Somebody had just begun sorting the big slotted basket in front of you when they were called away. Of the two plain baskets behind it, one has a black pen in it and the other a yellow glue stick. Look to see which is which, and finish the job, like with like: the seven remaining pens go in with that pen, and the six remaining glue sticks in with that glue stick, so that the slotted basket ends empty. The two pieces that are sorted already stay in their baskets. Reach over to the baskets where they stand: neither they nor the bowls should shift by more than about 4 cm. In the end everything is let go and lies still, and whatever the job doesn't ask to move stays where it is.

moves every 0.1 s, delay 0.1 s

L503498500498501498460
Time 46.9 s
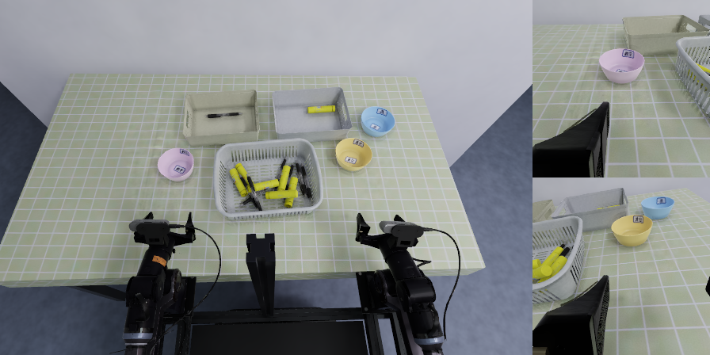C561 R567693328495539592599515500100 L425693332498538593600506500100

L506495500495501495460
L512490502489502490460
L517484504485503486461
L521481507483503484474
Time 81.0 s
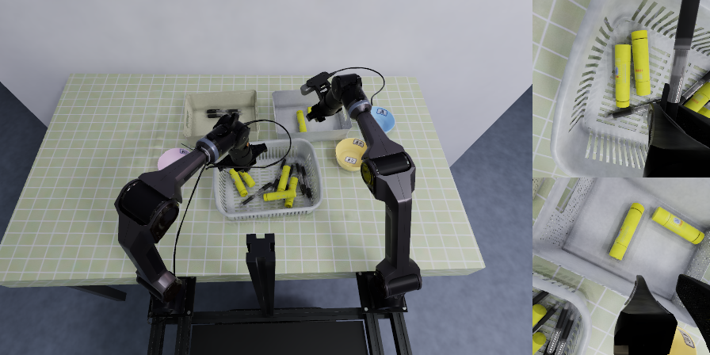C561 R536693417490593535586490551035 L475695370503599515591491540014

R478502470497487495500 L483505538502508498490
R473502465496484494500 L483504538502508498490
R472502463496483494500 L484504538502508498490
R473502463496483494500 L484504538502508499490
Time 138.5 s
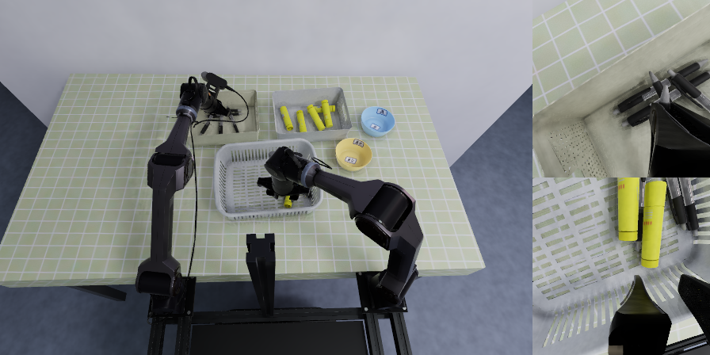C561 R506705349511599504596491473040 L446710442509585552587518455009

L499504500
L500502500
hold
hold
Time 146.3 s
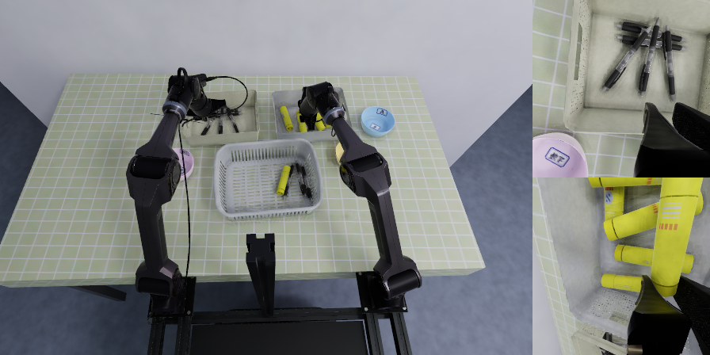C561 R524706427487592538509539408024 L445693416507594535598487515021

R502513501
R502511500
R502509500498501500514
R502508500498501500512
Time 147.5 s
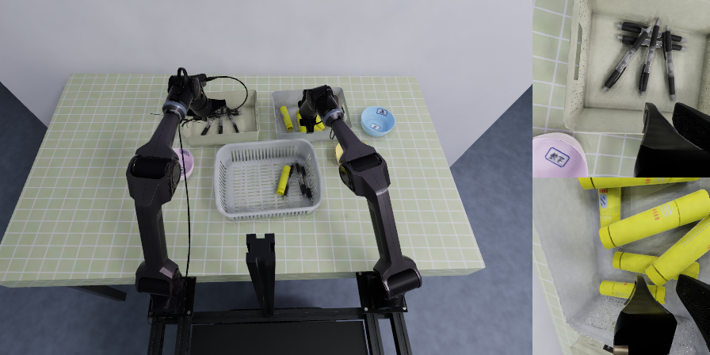C561 R524710428487592538507539408035 L445693416507594535598487515021

R497477493502494495500
R495469489504488491500
R492465481504483486500
R490466476503480484500
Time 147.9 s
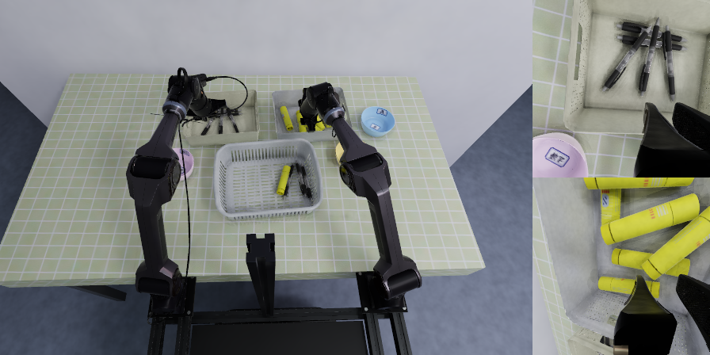C561 R524705426489592537513538409035 L445693416507594535598487515021

R488476469501479482500
R489485466499478481500
R489491464499478481500
R490492464499478482500
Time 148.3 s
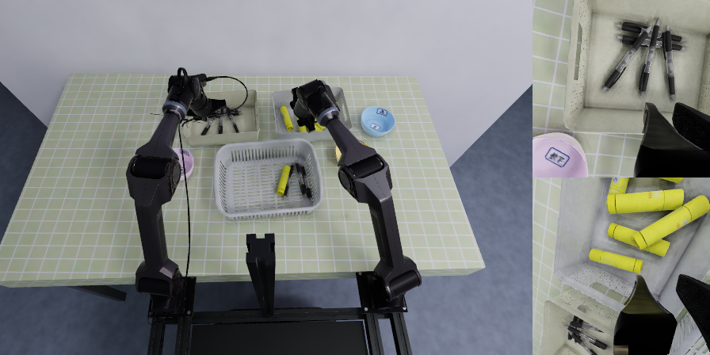C561 R519697417496593536539534415035 L445693416507594535598487515021

R490494464500478482500
R489494464500478482500
R489495465500478483500
R489496465500478483500
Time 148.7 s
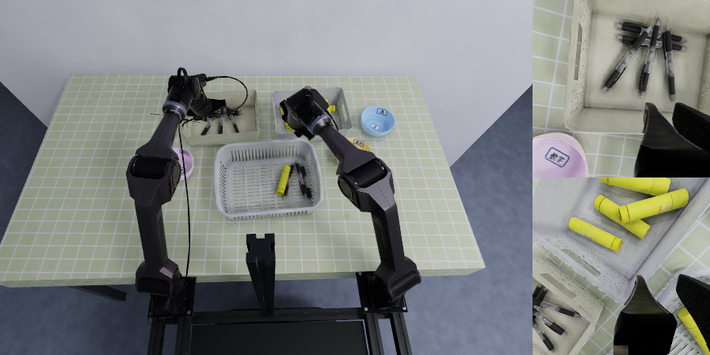C561 R515696405504594533563523426035 L445693416507594535598487515021

R489496464500478483500
R490496464500478483500
R489497464500477484500
R490497464500477484500
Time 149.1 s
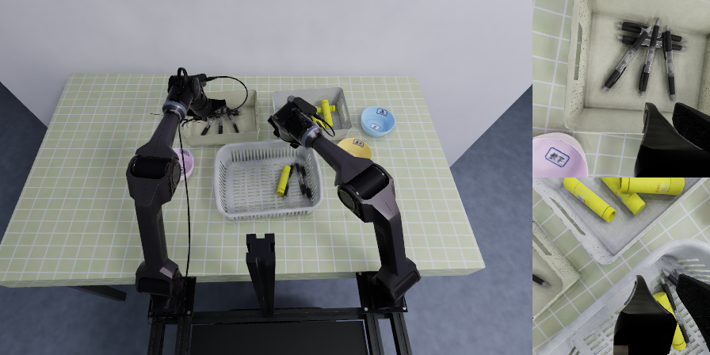C561 R511695393511593534581511442035 L445693416507594535598487515021

R490498464500477484500
R490500464500477484500
R490504464499480486500
R491507466499484488500
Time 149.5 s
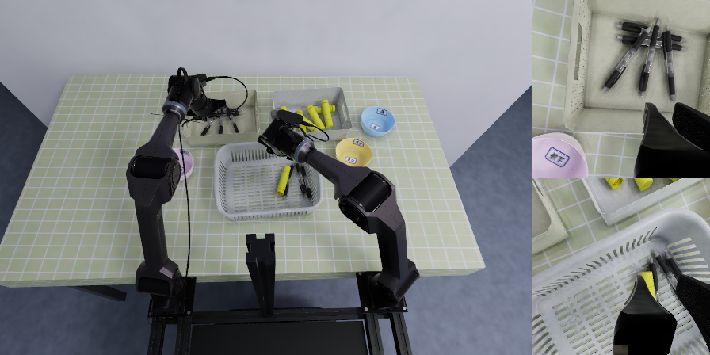C561 R506695382517592536593497463035 L445693416507594535598487515021

R494505476499490491500
R496507481499494494500
R498508485499497495500
R499510486499498496500
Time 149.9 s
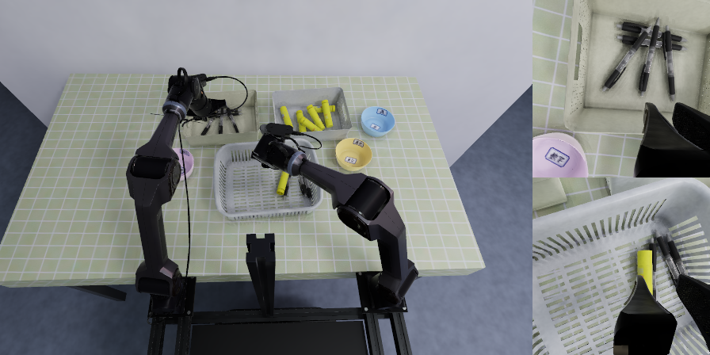C561 R503698374520592535596489473035 L445693416507594535598487515021

R500508489500499497500
R501509492500500497500
R501509495500500497500
R500509496500499497500
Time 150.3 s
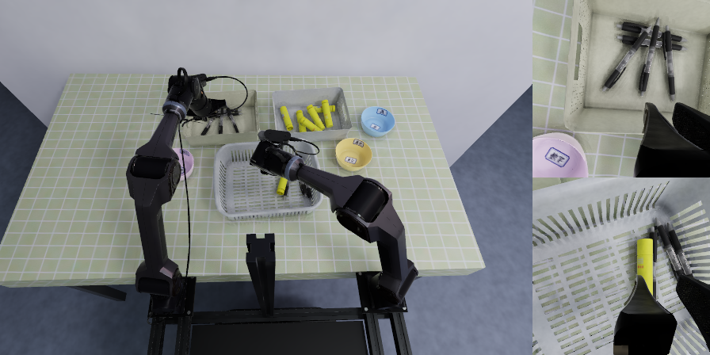C561 R502701370522592534596487473035 L445693416507594535598487515021

R500511496499499497500
R501510497499499497500
R501510498500499497500
R501510498
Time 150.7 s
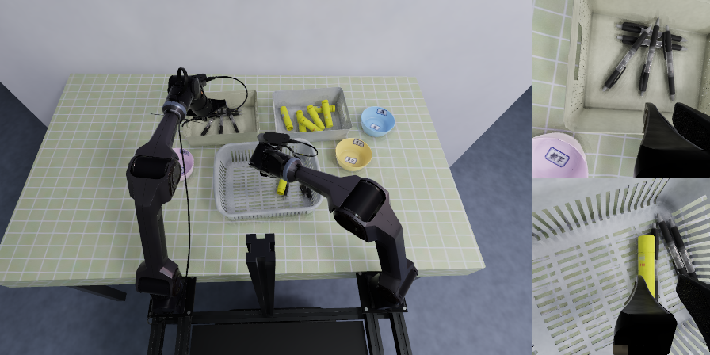C561 R502703370523592532595486473035 L445693416507594535598487515021

R501508498
R501505498
R501503499
R500503499
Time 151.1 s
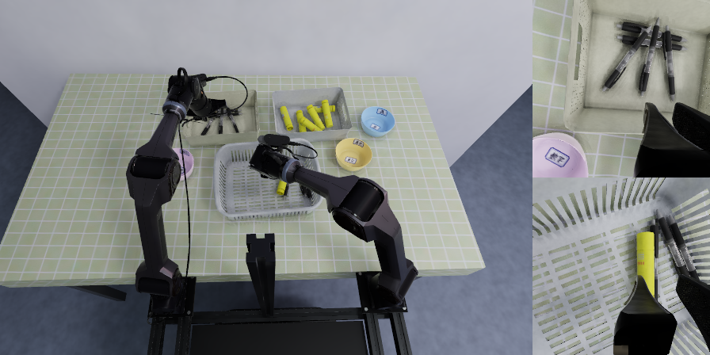C561 R503704369524592531595484472035 L445693416507594535598487515021

R500502500
R500502499
R500502500
hold
hold
